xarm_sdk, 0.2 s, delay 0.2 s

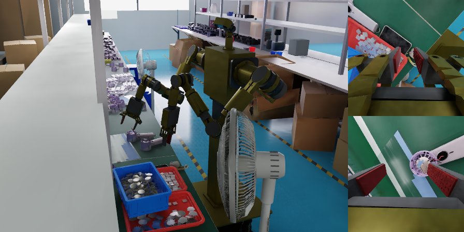R 551 -284 98, 32 -20 -93, -77 51 -38, 81. L 437 161 160, 11 -12 -99, -87 -50 -3, 27. Camera 949 1676 891, -32 -88 -34, -94 34 0
right.set_servo_cartesian([551.1, -283.7, 97.6, -157.9, 0.6, -123.2])
right.set_gripper_position(831)
left.set_servo_cartesian([436.6, 161.5, 160.1, -178.2, -9.3, -60.3])
left.set_gripper_position(279)

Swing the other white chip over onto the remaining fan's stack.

right.set_servo_cartesian([556.5, -288.2, 93.9, -160.2, 0.3, -123.1])
right.set_gripper_position(850)
left.set_servo_cartesian([436.5, 161.6, 159.9, -178.2, -9.3, -60.3])
left.set_gripper_position(280)
